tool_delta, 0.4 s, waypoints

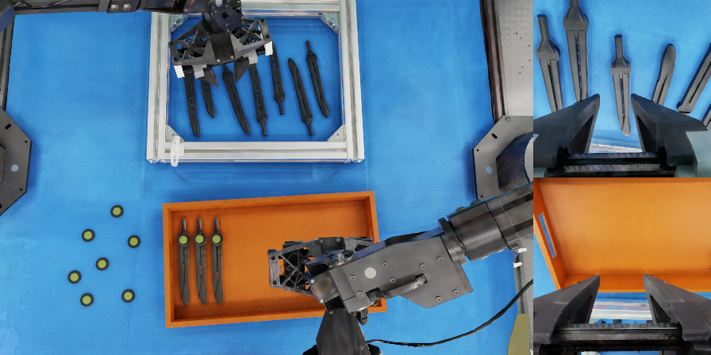R 104 668 17, 1 99 12, -100 2 -6, 42. L -35 746 319, 6 99 -14, 96 -2 27, 28. Camera 787, 4 98 19, 100 -4 0

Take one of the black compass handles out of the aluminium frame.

R500500500500500500499 L504505497501499496499
